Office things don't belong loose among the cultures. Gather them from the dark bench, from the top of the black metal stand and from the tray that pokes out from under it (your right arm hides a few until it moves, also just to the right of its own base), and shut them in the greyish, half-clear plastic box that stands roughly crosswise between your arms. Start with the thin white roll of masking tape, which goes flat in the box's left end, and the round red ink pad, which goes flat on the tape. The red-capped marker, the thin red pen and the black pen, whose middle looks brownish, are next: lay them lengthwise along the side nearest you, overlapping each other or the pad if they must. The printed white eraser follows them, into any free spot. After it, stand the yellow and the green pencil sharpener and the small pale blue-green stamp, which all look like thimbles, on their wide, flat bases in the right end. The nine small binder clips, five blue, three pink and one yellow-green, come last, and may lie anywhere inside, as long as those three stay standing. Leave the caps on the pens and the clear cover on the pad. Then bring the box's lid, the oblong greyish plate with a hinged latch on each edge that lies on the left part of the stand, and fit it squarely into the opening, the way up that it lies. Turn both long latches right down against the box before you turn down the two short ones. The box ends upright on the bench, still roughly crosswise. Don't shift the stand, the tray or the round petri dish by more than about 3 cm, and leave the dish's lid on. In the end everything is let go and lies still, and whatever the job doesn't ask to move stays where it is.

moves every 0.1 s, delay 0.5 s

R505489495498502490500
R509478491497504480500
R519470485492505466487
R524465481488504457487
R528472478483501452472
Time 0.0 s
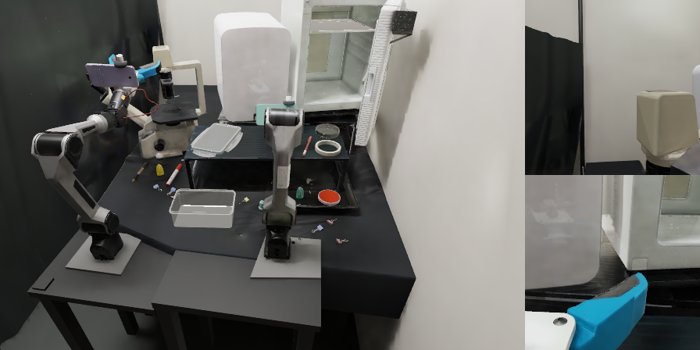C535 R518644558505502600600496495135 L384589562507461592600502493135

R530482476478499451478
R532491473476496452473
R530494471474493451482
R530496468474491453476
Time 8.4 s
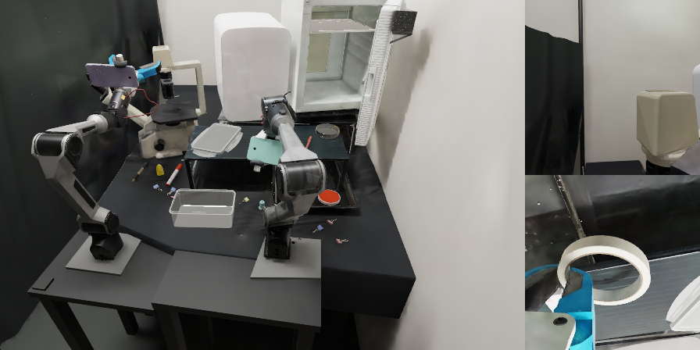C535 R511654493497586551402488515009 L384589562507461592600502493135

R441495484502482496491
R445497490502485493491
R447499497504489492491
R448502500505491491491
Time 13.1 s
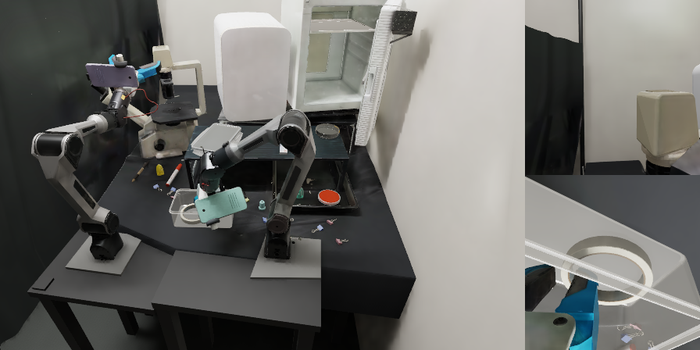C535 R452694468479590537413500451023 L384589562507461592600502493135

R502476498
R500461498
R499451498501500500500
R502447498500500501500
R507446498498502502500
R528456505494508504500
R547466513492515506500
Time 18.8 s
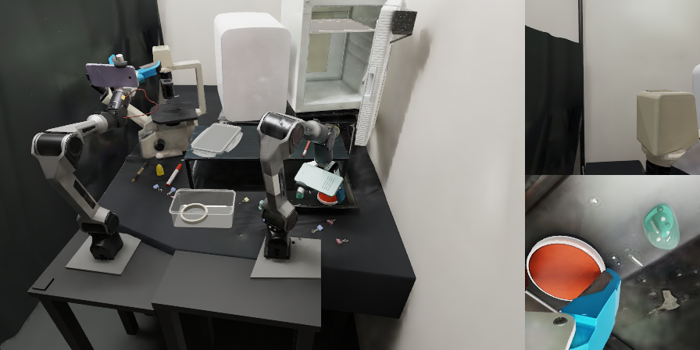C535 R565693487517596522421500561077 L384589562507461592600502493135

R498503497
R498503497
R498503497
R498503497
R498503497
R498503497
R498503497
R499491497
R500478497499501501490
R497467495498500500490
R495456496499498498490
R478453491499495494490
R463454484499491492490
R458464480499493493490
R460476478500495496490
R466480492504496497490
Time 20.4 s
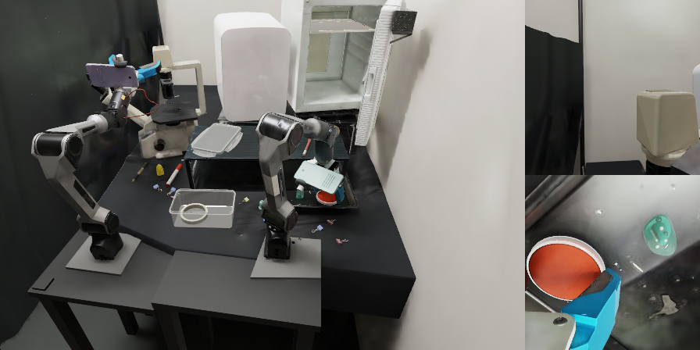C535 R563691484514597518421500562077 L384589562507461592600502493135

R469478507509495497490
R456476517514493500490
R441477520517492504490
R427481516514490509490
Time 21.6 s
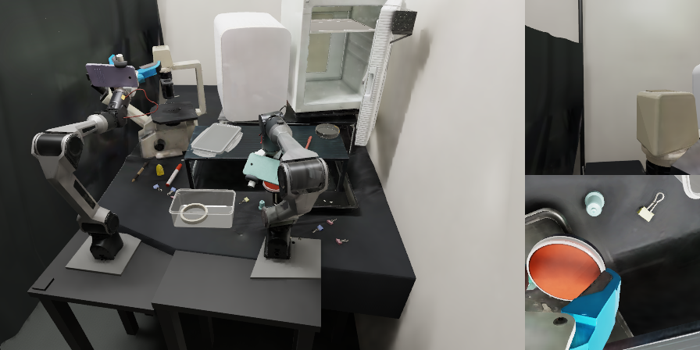C535 R510673480499594534406488532077 L384589562507461592600502493135

R416482477503468499490
R420484479506467496490
R424485483509467494490
R438490491510473494490
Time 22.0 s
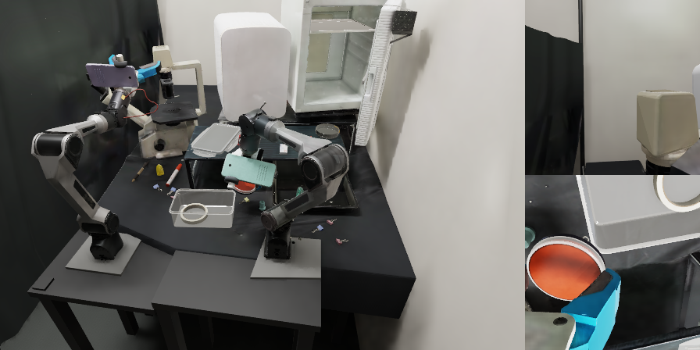C535 R483671475483594530402480507077 L384589562507461592600502493135

R452495496509479494490
R472502501506489495490
R485506505503496495490
R490500505503499498490
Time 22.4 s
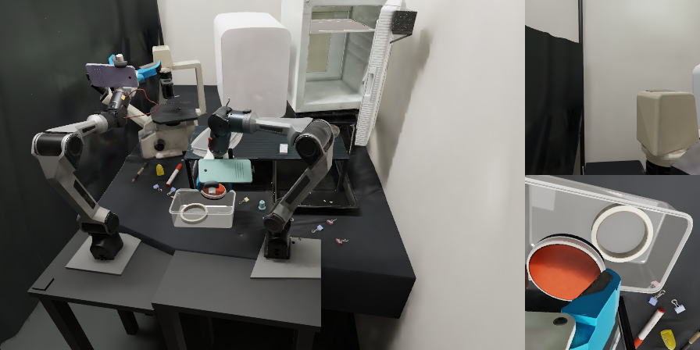C535 R461670466479595521404484476077 L384589562507461592600502493135

R490494505503500501490
R490489505503500503490
R490487505503500504490
R490487505503500504490
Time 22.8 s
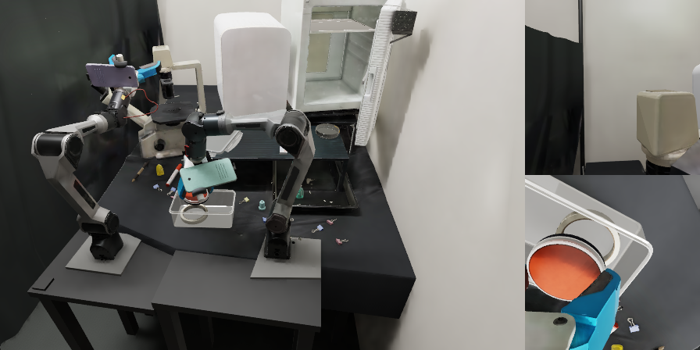C535 R447673462484596521412496452077 L384589562507461592600502493135

R491488505503500504490
R493490504502500503490
R495493503
R497495501
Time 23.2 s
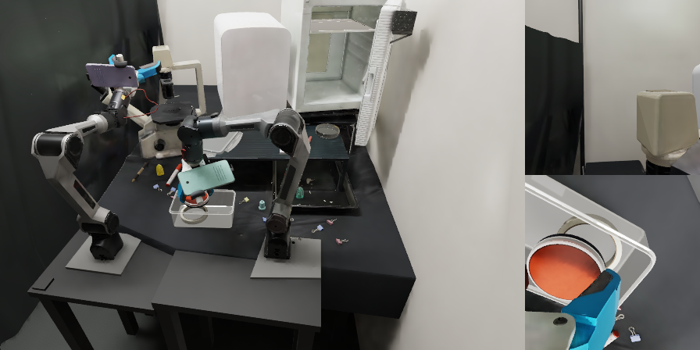C535 R447676462487597521413499451077 L384589562507461592600502493135

R499497500
hold
hold
R500508500500500498490
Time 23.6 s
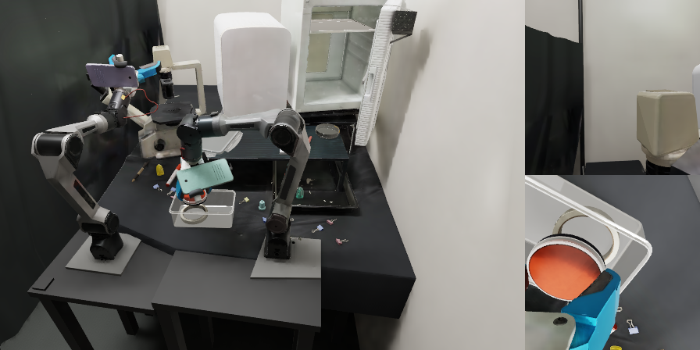C535 R445674463485596523413498451077 L384589562507461592600502493135

R501518500499500496490
R501525500499500497490
R501532499
R501534500
R500535500
R500530500
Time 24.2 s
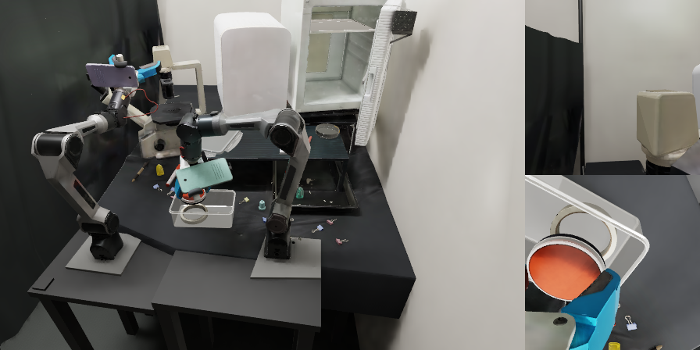C535 R444673463485596523413498451077 L384589562507461592600502493135

R500526500
R501518500
R502512500
R502509500
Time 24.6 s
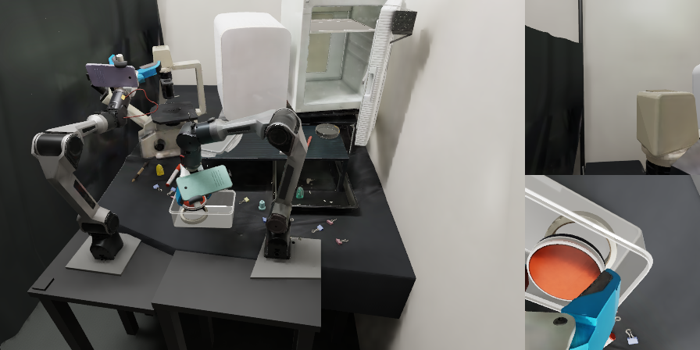C535 R444681463486596523413499451077 L384589562507461592600502493135

R503508500
R503508499499500498514
R503507499499501498512
R503506499500501498507
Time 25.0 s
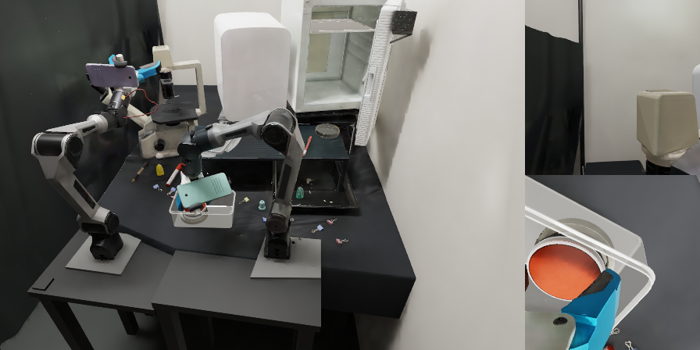C535 R444687464486596523413499451077 L384589562507461592600502493135

R503505499
R502503500
hold
hold
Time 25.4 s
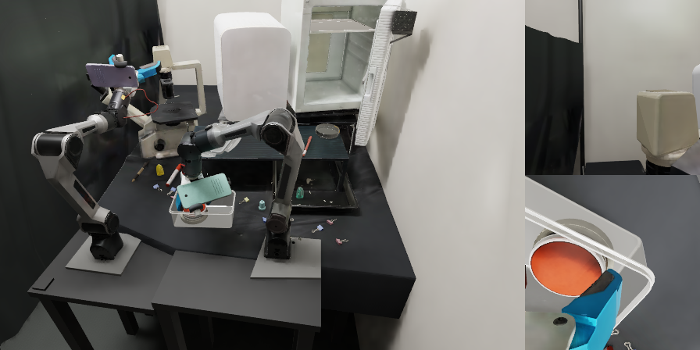C535 R443687464486596523413499451084 L384589562507461592600502493135

hold
hold
R501487499 L493492495499503491500
R502475499 L486483490499506482500
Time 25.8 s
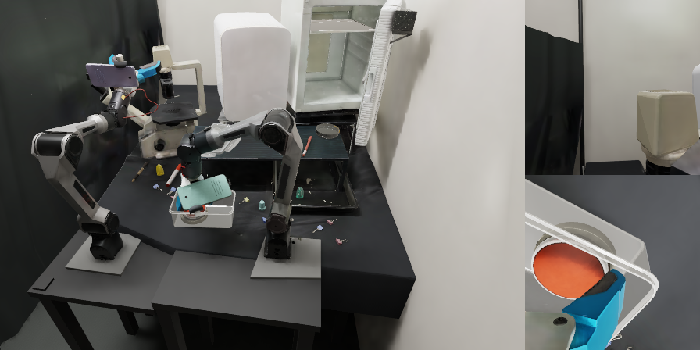C535 R444689464488596523412500452088 L384589562507461592600502493135

R501460499 L475470477498511466500
R503451499499500501500 L468456464498514456500
R490454506504484499500 L467459452496514450476
R477460514509468497500 L470470446494513449476
R468470522514456492491 L473492446490510449468
R465476528517451488491 L475508447487508449479
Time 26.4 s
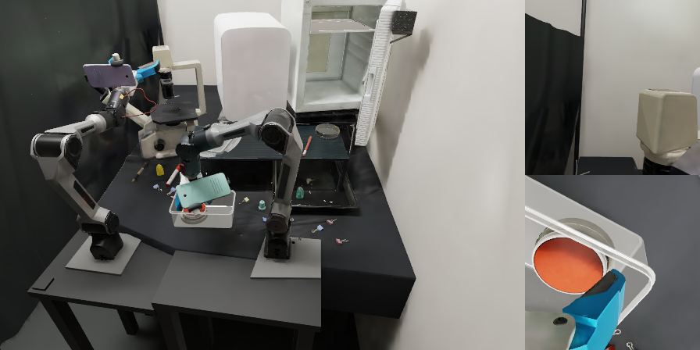C535 R444685464488596524412500452088 L382590562506463593599490490135

R467484531518450483486 L476524451486504450472
R469488531518450481490 L478533454486502449481
R471493532518451479487 L479542459486498450474
R473496532518452477491 L478549463485494450483
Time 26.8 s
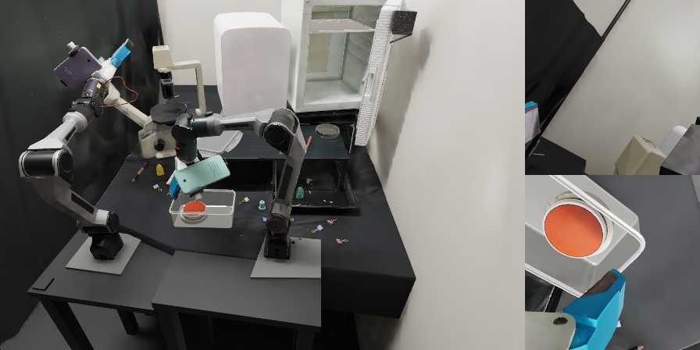C535 R438672466483595526424504435086 L370579547497467594578440481108

R474500534517453475487 L476555468484490452476
R474502535517453474491 L475558471484488453484
R476506538517455473486 L476558474486485454490
R476508540517456471490 L479555476487484455500
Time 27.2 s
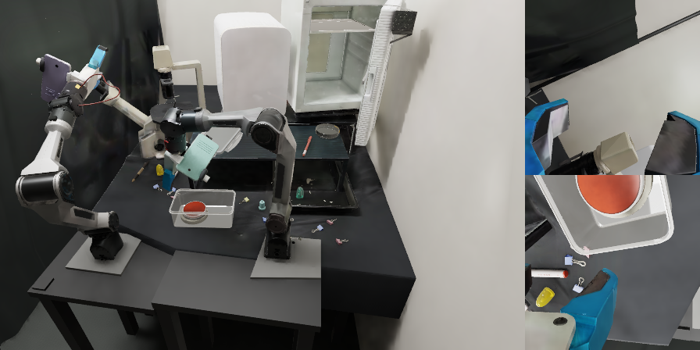C535 R426667475482592534473528408068 L362586531488486598534406491072

R473509544518457471493 L482554480488481454500
R471510547519457471500 L481555482488479456500
R470508547519461473500 L485551486489479458500
R468506547519464476500 L484550488489479462500
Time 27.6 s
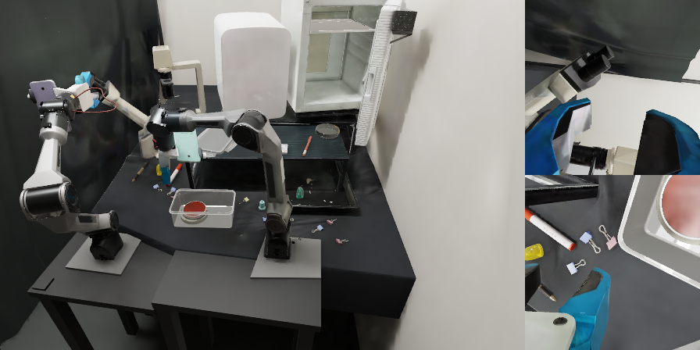C535 R416669485486590542534544417051 L354606521476515596482402511044

R474502536515473483500 L490538492491484471500
R482498527511481488500 L495526495494488478500
R491495517506491495500 L499511498498493487500
R496492511503497498500 L501503500500496493500
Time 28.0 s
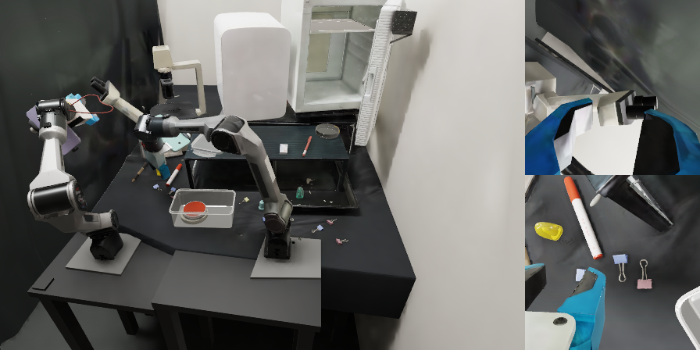C535 R407675498492584553581537454042 L348623514470541586437424514042

R499492507 L502500501501498496500
R501493506 L501498501501499497500
R503494505 L501499500
R504495505 L502499501
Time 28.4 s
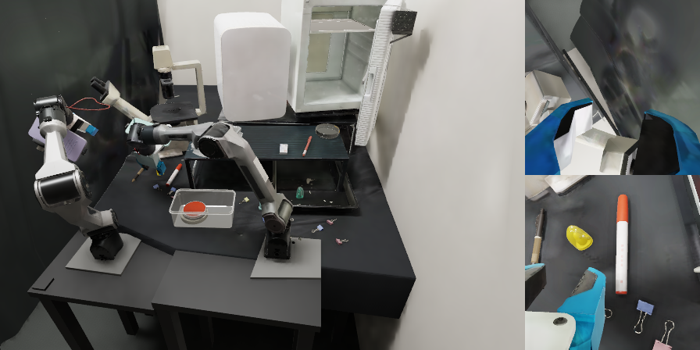C535 R399679508490578562596523487042 L344636511470559575416447508042

R504496504 L502499501
R504497503
R502497501
R501498500
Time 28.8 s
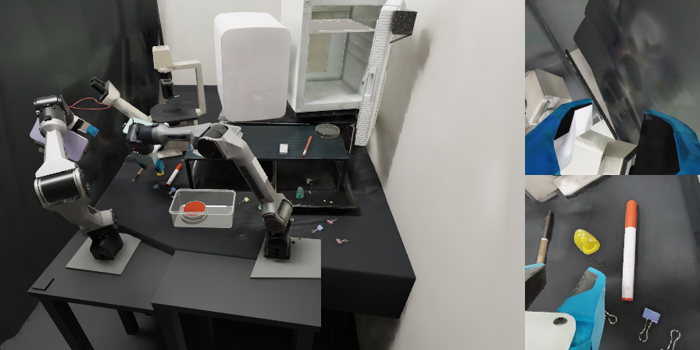C535 R397678509489577563597523489042 L344637511470560574414450506042

hold
hold
hold
R510505508499501497500
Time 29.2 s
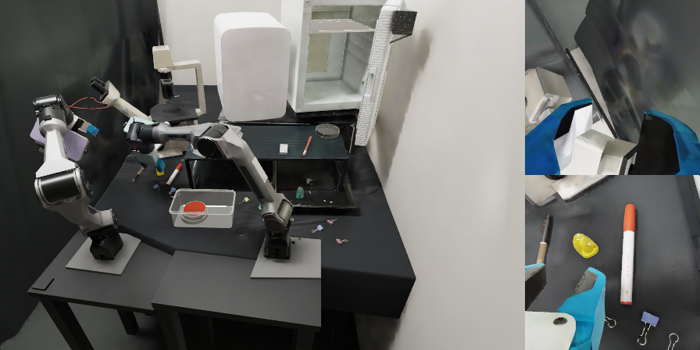C535 R398677510490577563597522488042 L345637511471560575413450506042

R520510516498502493500
R530518525496502489500
R536525529493502486500
R534525525492501487500
R530520520493500490500
R517526509495500493500
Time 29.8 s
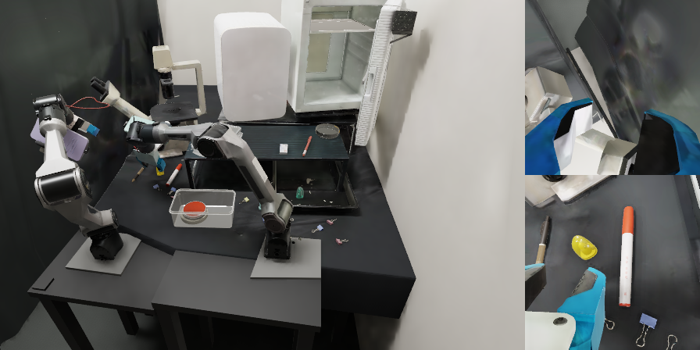C535 R399677511491577564597521488042 L345637511471560575413451506042

R505534502496501495500
R498535497497501497500
R496530496
R495517496
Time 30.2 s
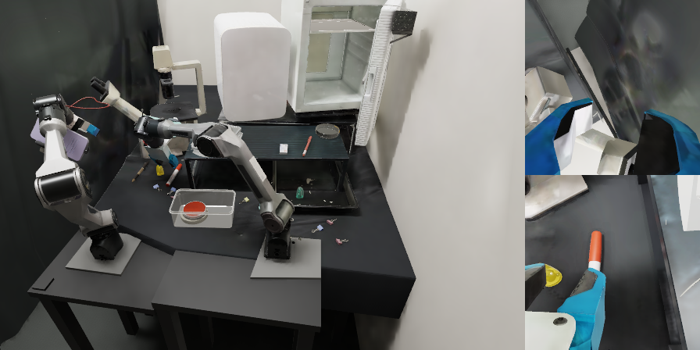C535 R408681521501579561599509486042 L345637511471560575413451506042

R494510497
R494507497
R495506497
R495506497499498501465
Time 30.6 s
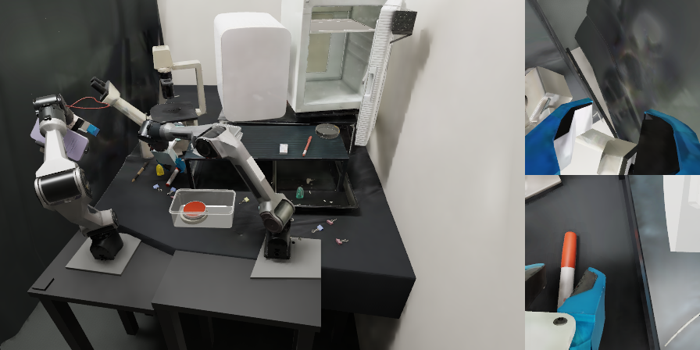C535 R415690524509582557599500484042 L345637511471560575413451506042

R496506497499498501465
R496505497500499501479
R498503498500499500493
R498503498499500500493
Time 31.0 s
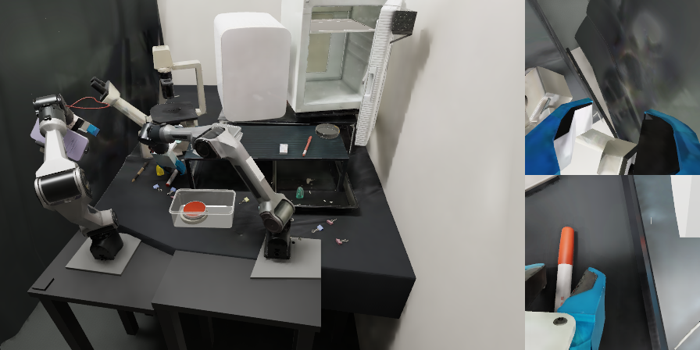C535 R414692524509582557599501483042 L345637511471560575413451506042

R498503498499500501493
R498503498
R499503498
R499502498
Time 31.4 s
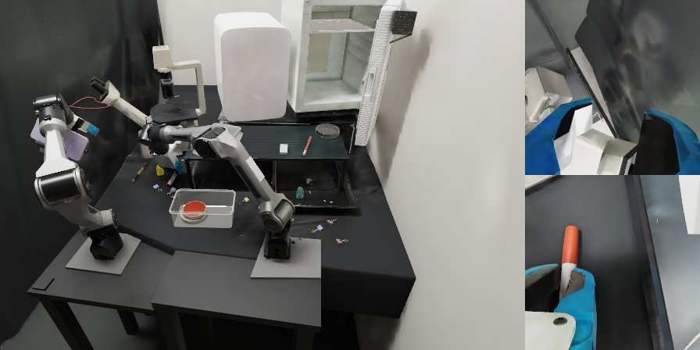C535 R414693524508582557599501484014 L345637511471560575413451506042

R500502498
R500502498
R500502498
R500502498
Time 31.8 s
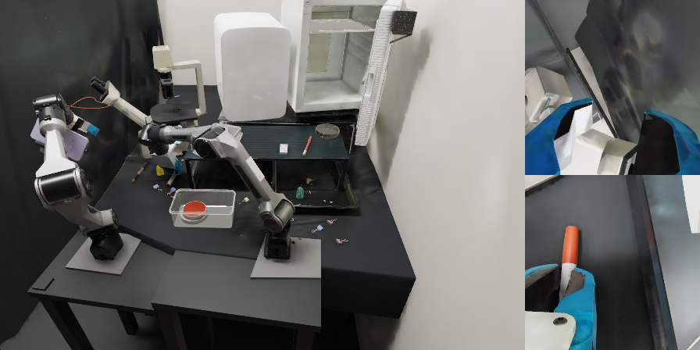C535 R413693524508582557599501484014 L345637511471560575413451506042

R500502498
R500502498
R500502499
R500502499
R500501499
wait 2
R503491500500499499490
R505482501500499498490
R498468498501499502490
R490454497503500507490
R474441488503506518490
R459430479503511529490
R460431470497521536490
R465436466492528540490
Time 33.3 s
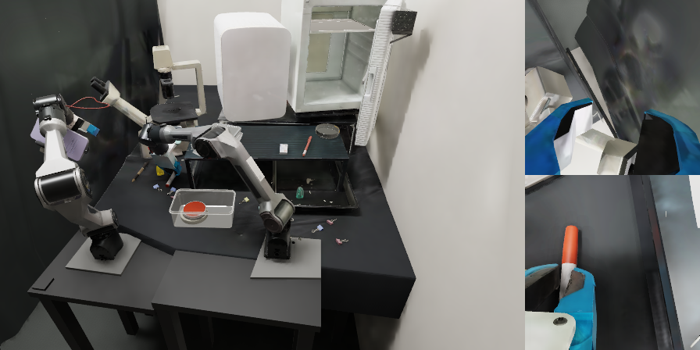C535 R413693523507582556599502485014 L345637511471560575413451506042

R479446467486534538490
R491453470482537536490
R502461473478538532490
R509466476476539530490
